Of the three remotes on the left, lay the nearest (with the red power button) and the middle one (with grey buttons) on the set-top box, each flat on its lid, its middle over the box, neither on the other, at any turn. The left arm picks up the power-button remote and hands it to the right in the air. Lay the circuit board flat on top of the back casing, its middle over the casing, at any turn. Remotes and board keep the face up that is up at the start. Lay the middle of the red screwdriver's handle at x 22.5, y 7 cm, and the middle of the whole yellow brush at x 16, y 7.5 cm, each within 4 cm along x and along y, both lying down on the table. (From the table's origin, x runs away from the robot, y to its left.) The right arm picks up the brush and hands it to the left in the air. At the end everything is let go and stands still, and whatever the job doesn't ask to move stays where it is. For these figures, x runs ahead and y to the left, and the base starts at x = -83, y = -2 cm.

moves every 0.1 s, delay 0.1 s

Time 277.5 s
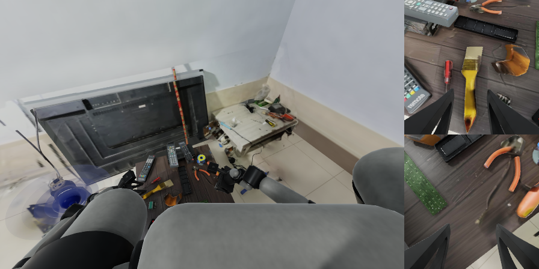C545 R520668325455588514531500595053e595595257 L435667322564562545558500418040e424587228

R472505484500482495500
R474505485501482494500
R472504484501481495500
R471505484501481495500
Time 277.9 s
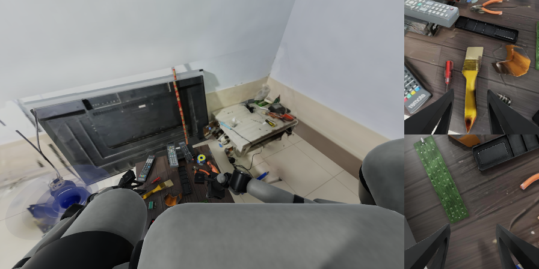C545 R509671317460592502506500600053e591594265 L435667322564561546558500419040e424587228

R472506485501482495500
R473506485502483496500
R482503492502489497500
R486504494501491497500
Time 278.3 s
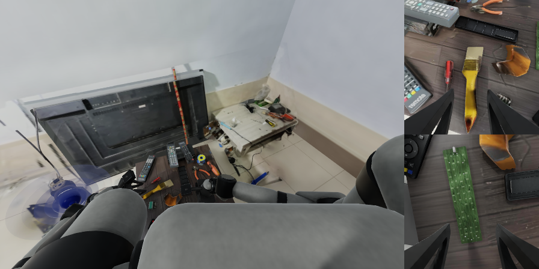C545 R499674309467594494482500598053e584594272 L435667322564561546558500419040e424587228

R488505494501491497500
R487505492501491498500
R487504492501492499500
R492503496501495499500
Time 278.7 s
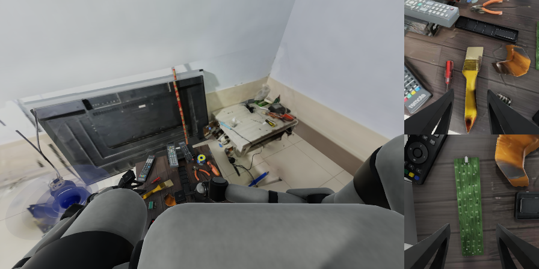C545 R494677306471595491471500596053e580594274 L435667322564561546558500419040e424587228

R496504499501497499500
R498505500
R499507499
R498506499501498500500
